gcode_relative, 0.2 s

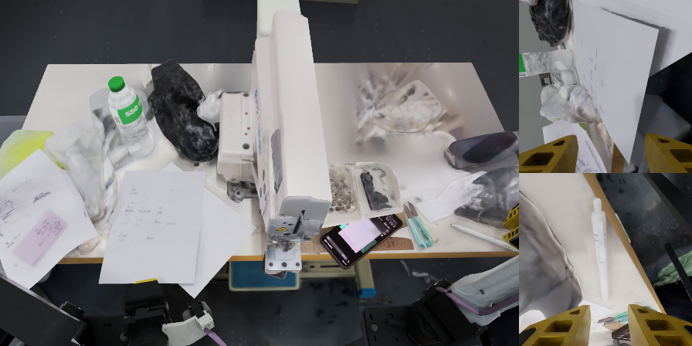R 157 -506 63, 14 33 -93, -89 45 2, 25. L 61 168 62, 88 13 -45, -44 -6 -89, 45. Camera -90 0 706, 52 -3 -85, -4 -100 2

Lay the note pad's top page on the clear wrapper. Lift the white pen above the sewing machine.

T1 G91 G1 X1.9 Y8.8 Z-17.3 A0.2 B0.2 C-0.6 S25.0
T2 G91 G1 X5.3 Y2.5 Z-17.6 A-0.3 B-3.7 C2.0 S44.5
